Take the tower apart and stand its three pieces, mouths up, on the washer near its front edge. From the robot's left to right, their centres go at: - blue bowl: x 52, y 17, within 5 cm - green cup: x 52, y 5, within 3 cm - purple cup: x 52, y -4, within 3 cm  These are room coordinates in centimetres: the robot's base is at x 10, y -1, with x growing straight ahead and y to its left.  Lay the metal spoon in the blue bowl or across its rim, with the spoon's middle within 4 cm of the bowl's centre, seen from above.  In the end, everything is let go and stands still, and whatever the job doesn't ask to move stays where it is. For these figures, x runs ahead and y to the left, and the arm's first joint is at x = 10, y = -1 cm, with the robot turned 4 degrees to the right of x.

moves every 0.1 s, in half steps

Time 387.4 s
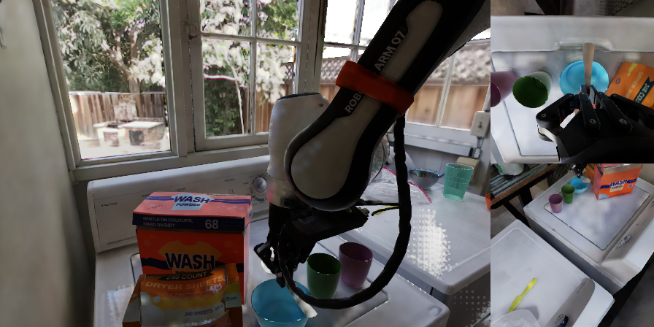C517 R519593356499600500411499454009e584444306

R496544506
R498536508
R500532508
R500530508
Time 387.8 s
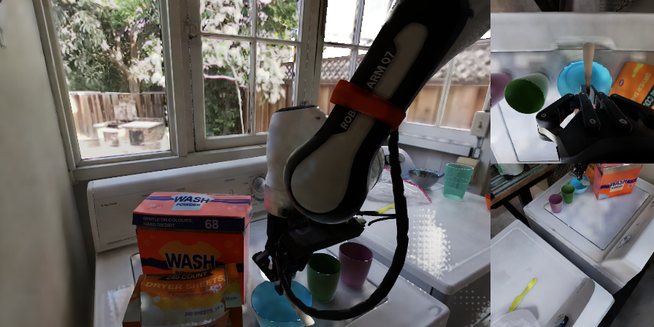C517 R518597356499600499411499454009e582446309

R500530506
R500530504
R500524504
R500518504
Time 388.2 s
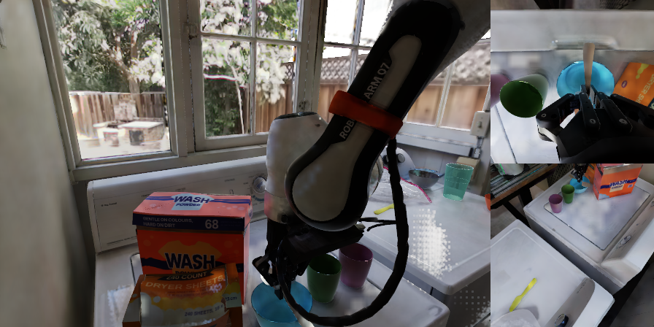C517 R518599356499600499411499454009e580447311

R500514504
R500510504
R500510504
R500508502
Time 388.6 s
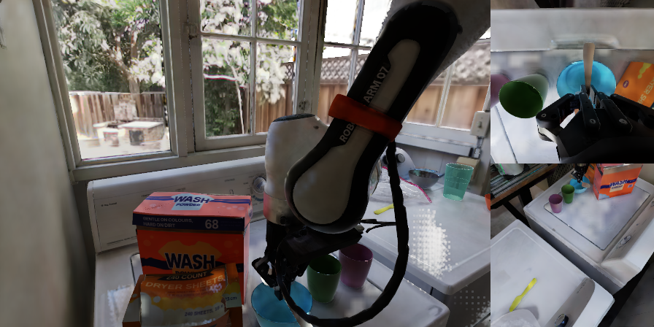C517 R518600356500600500411500455009e580448312

R500506502
R500504502
hold
hold
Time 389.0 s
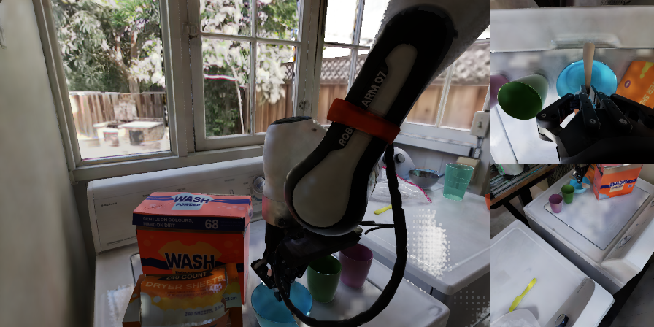C517 R518601356500600500410500456009e579448313

hold
hold
hold
R500500498500498500540
R500500498500498500540
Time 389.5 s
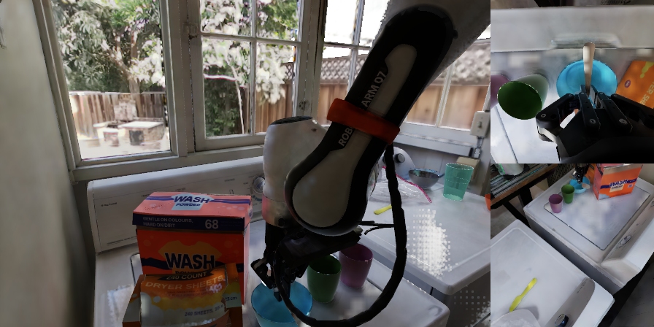C517 R518601357501600500410500456015e579448313

R500500498500498500540
R500500498500500500536
R502474500500500500527
R502446500500500500519
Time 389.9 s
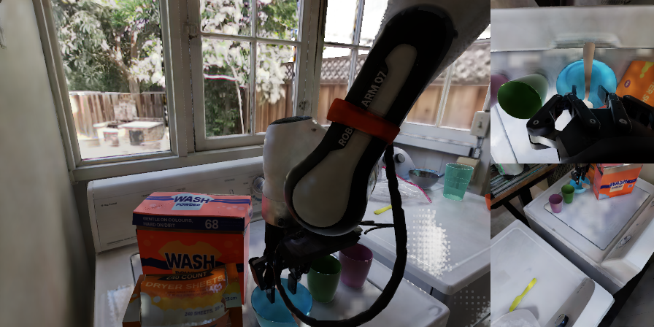C517 R518601357500600500410500456047e580448312

R506410498500500500511
R514378492
R531362481
R547356475
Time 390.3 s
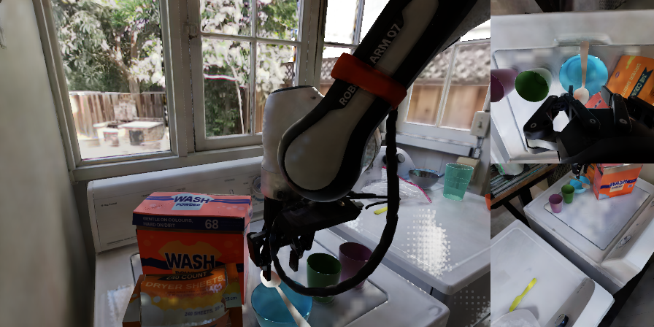C517 R518587358500600501410500457055e586443303

R569364466
R585374458
R573412462
R555448468
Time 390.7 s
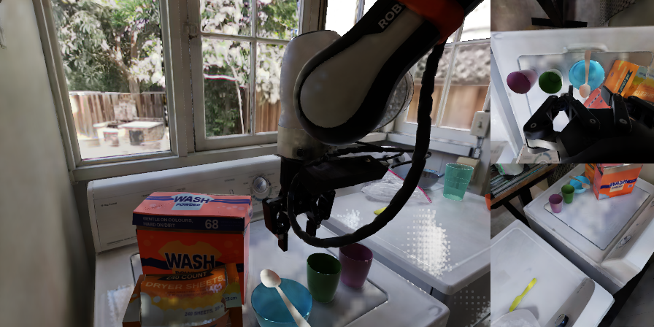C517 R525570356500600502410501457055e597439288

R537478475
R525496479494496500500
R520500483494496500500
R516500486494498500500
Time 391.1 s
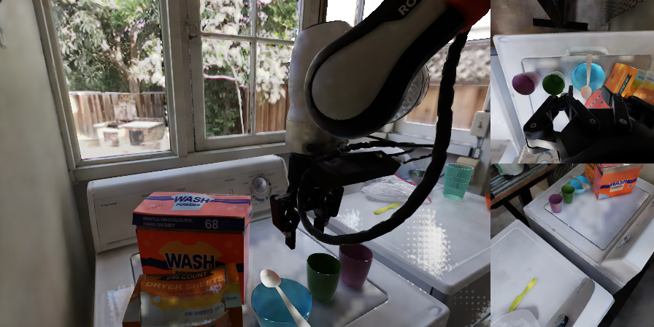C517 R527569354500600502410501456055e599439284

R514496490
R510494494
R506494496
R502496498
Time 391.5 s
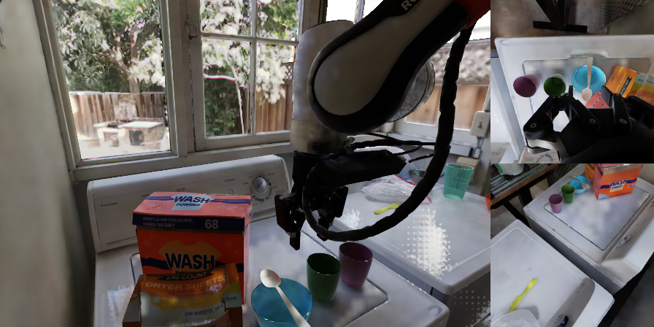C517 R529568353500600500410500456055e600439283

hold
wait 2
R496502500
R496502500
hold
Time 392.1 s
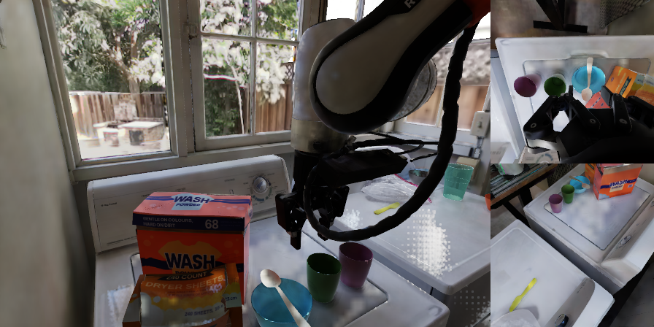C517 R529568353500600500410500455055e601439282

hold
hold
hold
hold
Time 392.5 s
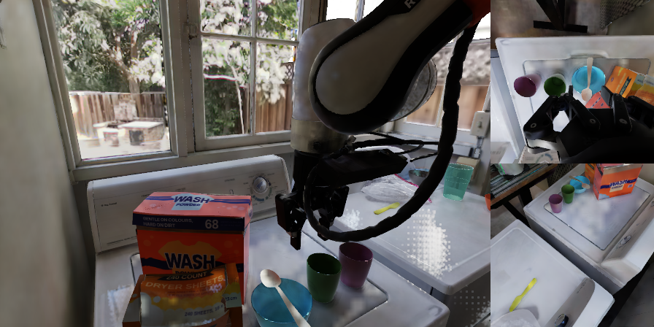C517 R529568353500600500411500455055e600439282

hold
hold
hold
hold
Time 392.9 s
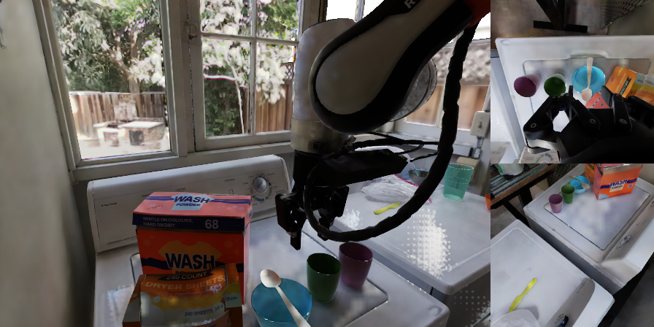C517 R529568353500600500410500455055e600439282

hold
hold
hold
hold
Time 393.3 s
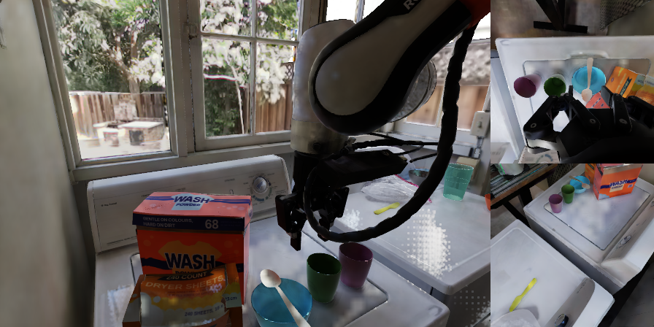C517 R529568353501600500410500455055e600439283

done
